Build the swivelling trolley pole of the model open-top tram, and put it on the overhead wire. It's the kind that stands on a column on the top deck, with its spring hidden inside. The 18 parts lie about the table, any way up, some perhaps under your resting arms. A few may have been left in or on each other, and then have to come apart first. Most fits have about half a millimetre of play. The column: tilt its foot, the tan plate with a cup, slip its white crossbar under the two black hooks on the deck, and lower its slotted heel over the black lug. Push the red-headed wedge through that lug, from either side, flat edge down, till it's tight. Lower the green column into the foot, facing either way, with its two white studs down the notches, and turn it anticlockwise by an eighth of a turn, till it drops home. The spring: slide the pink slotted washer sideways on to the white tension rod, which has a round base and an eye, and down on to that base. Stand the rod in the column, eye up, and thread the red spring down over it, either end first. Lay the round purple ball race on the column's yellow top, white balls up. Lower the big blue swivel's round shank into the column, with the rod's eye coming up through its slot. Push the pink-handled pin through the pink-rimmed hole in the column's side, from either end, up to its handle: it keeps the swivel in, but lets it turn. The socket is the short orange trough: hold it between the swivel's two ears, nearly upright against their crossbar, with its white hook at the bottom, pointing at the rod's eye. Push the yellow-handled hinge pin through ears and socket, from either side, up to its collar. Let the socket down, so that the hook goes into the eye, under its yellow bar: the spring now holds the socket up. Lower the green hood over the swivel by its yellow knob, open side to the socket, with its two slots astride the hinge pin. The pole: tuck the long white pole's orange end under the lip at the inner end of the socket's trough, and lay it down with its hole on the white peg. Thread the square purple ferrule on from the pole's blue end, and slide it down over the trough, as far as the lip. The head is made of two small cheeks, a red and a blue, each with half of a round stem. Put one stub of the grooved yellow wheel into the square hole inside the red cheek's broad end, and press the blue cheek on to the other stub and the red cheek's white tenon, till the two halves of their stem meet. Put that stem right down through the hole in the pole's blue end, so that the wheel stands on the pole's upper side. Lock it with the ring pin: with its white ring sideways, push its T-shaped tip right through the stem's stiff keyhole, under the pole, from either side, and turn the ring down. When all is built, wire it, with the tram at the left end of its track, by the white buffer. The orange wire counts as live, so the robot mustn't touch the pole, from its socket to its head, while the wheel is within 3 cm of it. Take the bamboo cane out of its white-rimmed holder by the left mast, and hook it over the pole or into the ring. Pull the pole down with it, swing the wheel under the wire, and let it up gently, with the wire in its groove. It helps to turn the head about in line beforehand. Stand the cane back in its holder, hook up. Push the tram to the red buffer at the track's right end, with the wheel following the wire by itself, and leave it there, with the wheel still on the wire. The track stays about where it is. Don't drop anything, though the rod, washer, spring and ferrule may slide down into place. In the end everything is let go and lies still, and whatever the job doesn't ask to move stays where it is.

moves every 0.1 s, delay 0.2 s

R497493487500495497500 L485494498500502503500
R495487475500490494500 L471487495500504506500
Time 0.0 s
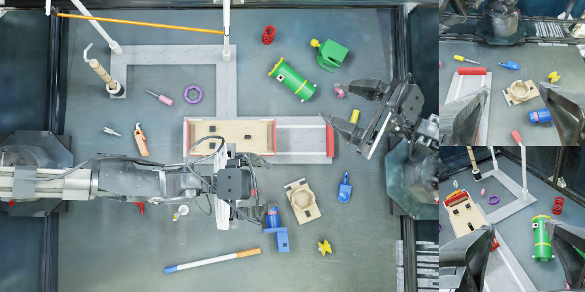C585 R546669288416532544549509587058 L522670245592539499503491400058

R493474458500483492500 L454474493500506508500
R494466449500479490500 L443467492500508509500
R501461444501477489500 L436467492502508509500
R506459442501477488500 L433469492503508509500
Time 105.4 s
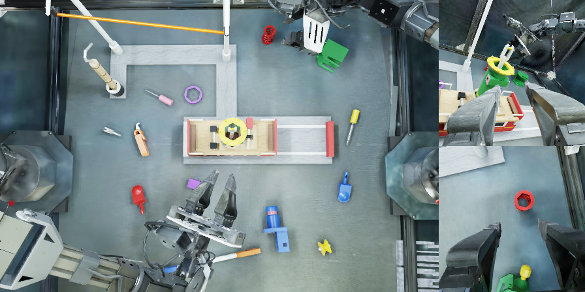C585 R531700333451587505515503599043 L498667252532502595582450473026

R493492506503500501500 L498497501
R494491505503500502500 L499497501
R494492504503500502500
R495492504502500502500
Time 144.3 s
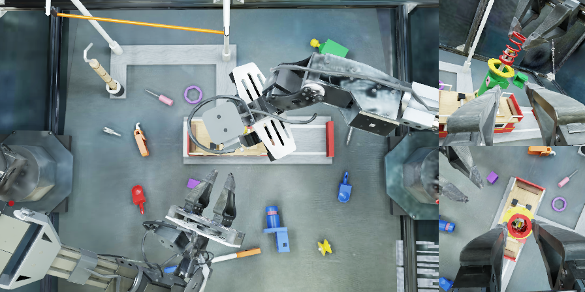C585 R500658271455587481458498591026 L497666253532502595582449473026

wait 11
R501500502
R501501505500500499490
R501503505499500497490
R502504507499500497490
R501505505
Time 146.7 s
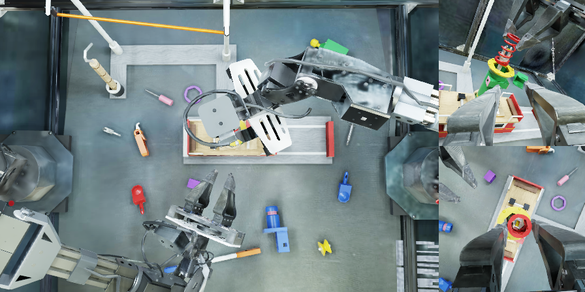C585 R499660273456588481459499591026 L497666253532502595582449473026

R503505500
R501502500
hold
hold
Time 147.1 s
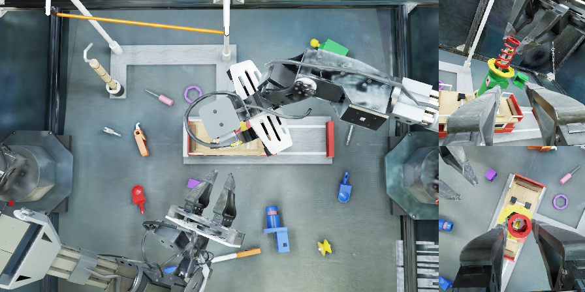C585 R500662273457588480458500591026 L497666253532502595582449473026

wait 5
R501497499500499500490
R502494498501497501490
R501494499
R500491499500497501490
R501489499500496502490
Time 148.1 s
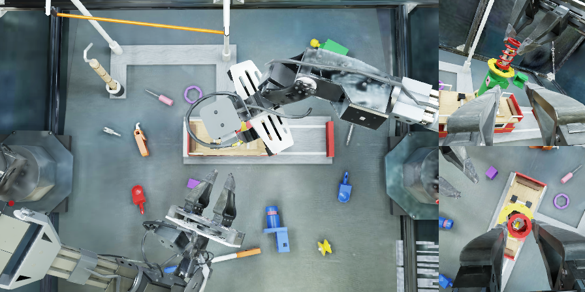C585 R500662273458589480457500590026 L497666253532502595582449473026

R499491499500497502490
R498495500
R498497500
R498499500
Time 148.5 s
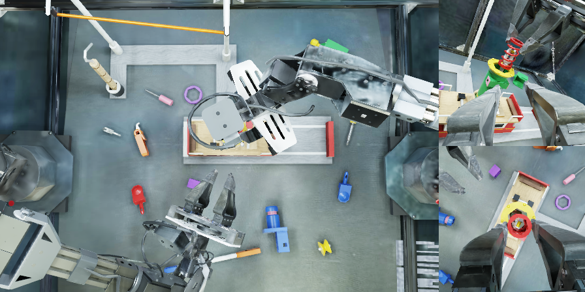C585 R501661272459589478453501588026 L497666253532502595582449473026

hold
hold
hold
hold
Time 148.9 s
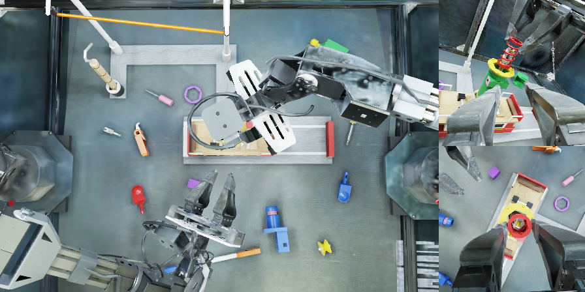C585 R500661273458588478453500588026 L497666253532502595582449473026

hold
R500499500501503501490
R499499501501506502490
R499500500500506501490
R499500499500503501490
R500501498
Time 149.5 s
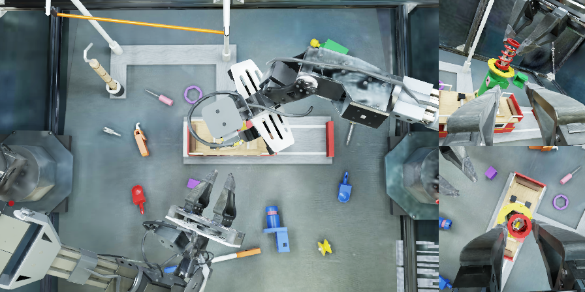C585 R500662273457588480457500590026 L497666253532502595582449473026

R501503497
R501505497
R500505497
R500507497
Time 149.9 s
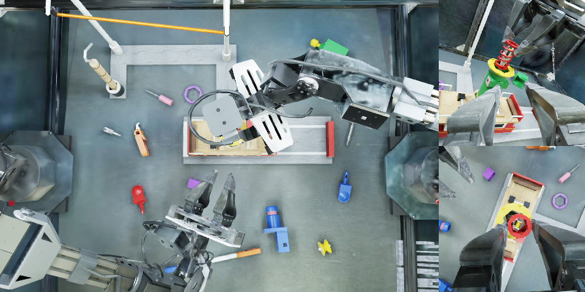C585 R500663274456588481459499591026 L497666253532502595582449473026

R500500500
R500500500500500500490
hold
hold
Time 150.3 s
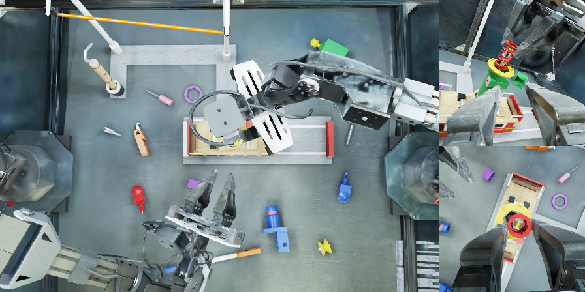C585 R500664274455587481459499591026 L497666253532502595582449473026

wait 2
R500498500
R500495500
R500492500
R499490500
R499488500
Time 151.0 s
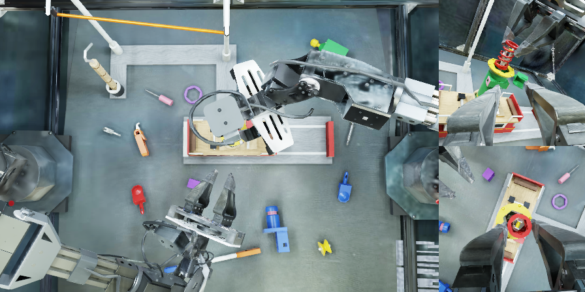C585 R500663274455587481459499591026 L497666253532502595582449473026

R498486500
R497484500
R497484500
R497487500
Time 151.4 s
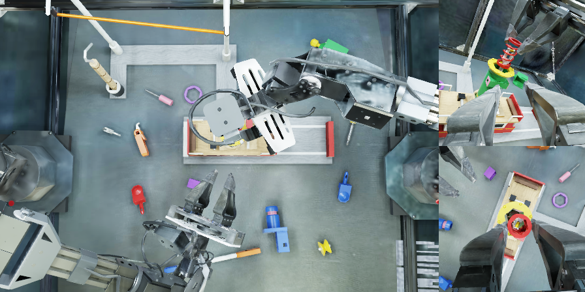C585 R501662274457588481459500591026 L497666253532502595582449473026

R497490500
R497493500
R498493500
R497493500
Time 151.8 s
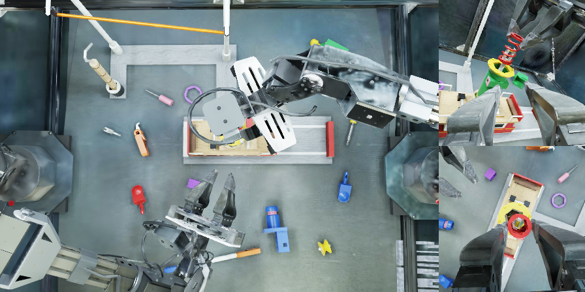C585 R501660274457588481459500591026 L497666253532502595582449473026

R497493500
R498495500
R499497499
hold
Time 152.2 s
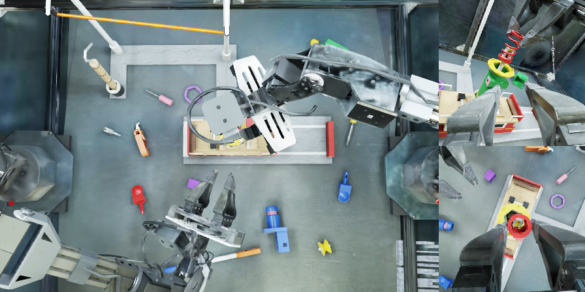C585 R500659274456588481459499591026 L497666253532502595582449473026

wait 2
R499500497
R498501494500499500490
R498502495
R499504497
R499506500
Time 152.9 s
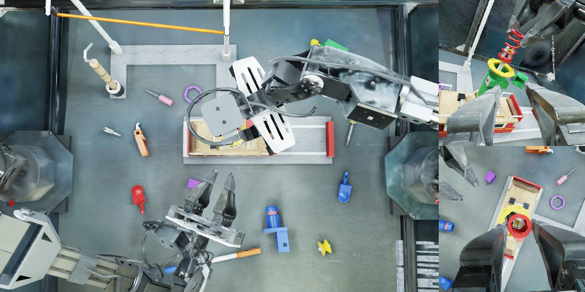C585 R500658273456588481459499591026 L497666253532502595582449473026

R499508500
R501511499
R502512498
R502510499
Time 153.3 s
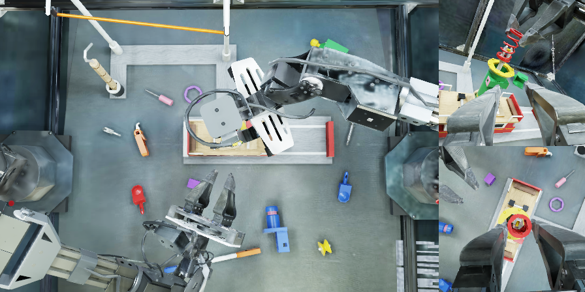C585 R499658273454587481459498591026 L497666253532502595582449473026

R502508498
R502508498
R502508498
R502508498
R501506499
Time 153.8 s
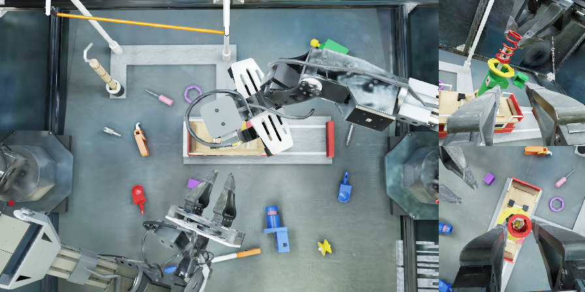C585 R499659273454587481459498591026 L497666253532502595582449473026

R501504499
R500503499
hold
hold
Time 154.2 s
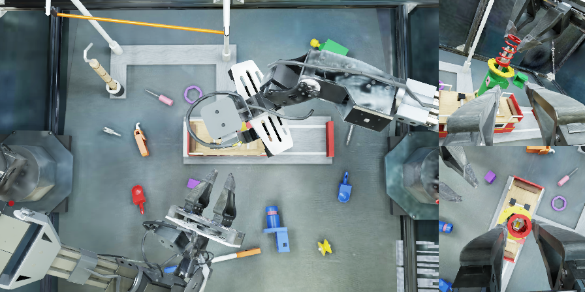C585 R499661273455587481459499591026 L497666253532502595582449473026

hold
hold
R501498500501499499490
R501496500502498499490
R501493500503498499490
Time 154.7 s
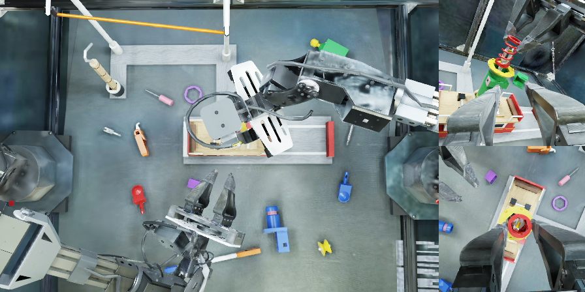C585 R499661273456588481459499591026 L497666253532502595582449473026

R499489500504498500490
R498493500503498501490
R498498500
R498499502
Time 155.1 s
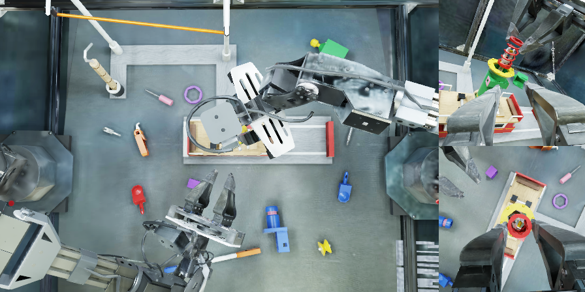C585 R500661272458589482456498590026 L497666253532502595582449473026

R499502502
R500502502
hold
hold
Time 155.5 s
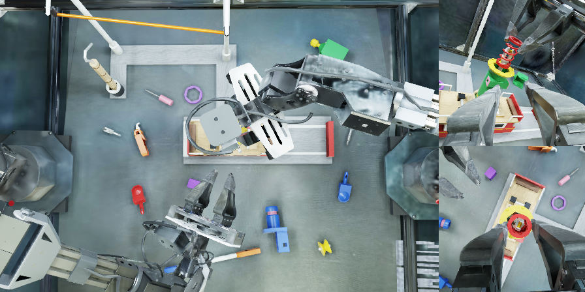C585 R500661272458589482456497589026 L497666253532502595582449473026

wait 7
R500500501500500499490
R500501502501499497490
R500503501
R498503502
R498504502
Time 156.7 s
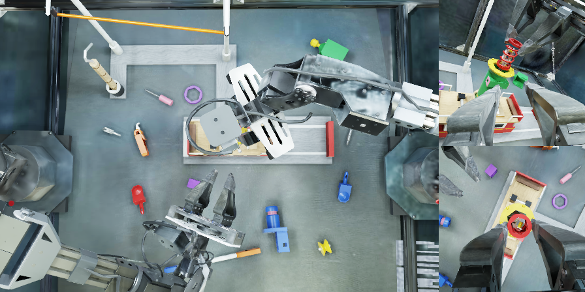C585 R500662272460590482455497589026 L497666253532502595582449473026

R497504501
R498507501
R499509501
R500510500
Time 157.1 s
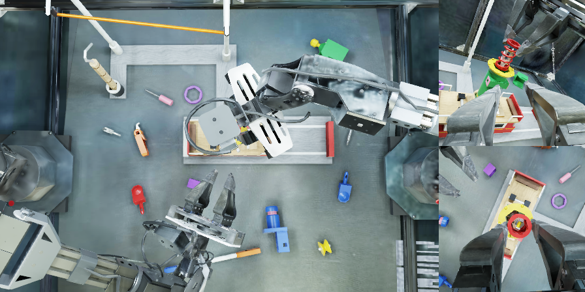C585 R500663273459590483455497589026 L497666253532502595582449473026

R500511500
R501512500
R500500500500500500490
R500500500
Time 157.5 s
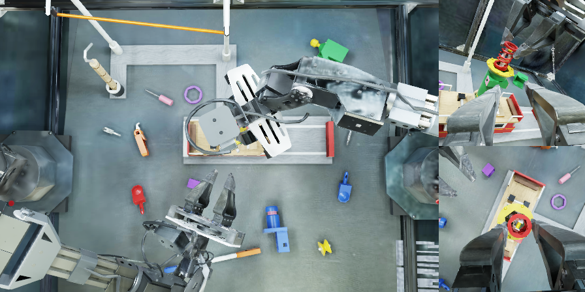C585 R499664273459589483455496589026 L497666253532502595582449473026

hold
R500502500
hold
R500498500
R500495500
R500492501
R499491501
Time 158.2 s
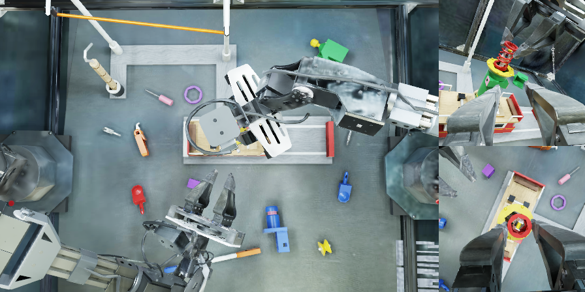C585 R499664273458589483455496589026 L497666253532502595582449473026

R498489501
R498488501
R498487502
R497487501
